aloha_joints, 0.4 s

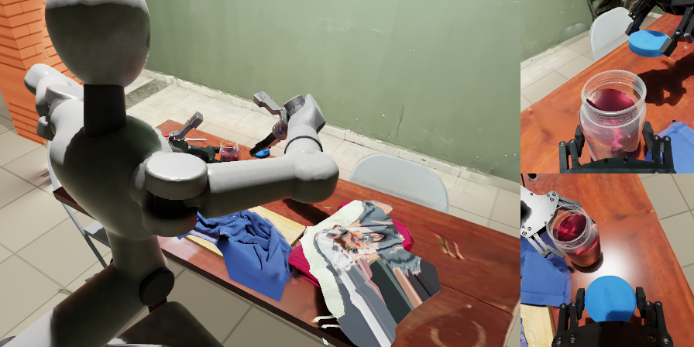R joints 79 14 -87 -57 46 29 51, 528 91 134, 3 64 -77, 100 -7 -2, 61. L joints -63 69 111 -101 -69 -22 4, 467 208 71, 77 -54 -34, -58 -82 0, 69. Camera -295 -740 891, 57 57 -59, 71 -70 0
[-1.099, 1.213, 1.933, -1.760, -1.207, -0.390, 0.069, 0.99, 1.373, 0.253, -1.519, -0.990, 0.794, 0.510, 0.899, 0.87]

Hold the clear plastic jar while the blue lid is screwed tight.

[-1.102, 1.213, 1.932, -1.760, -1.209, -0.386, 0.069, 0.77, 1.455, 0.087, -1.569, -0.819, 0.743, 0.339, 1.134, 0.65]
